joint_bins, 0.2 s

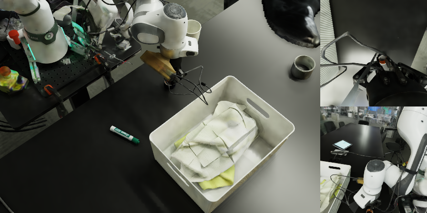R joints 29 28 7 -135 -10 162 -54, 399 297 54, -1 -1 -100, -99 -13 1, 29. Camera 1005 -240 1101, -43 34 -84, 63 78 0

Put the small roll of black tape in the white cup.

128 128 128 128 128 128 128 81
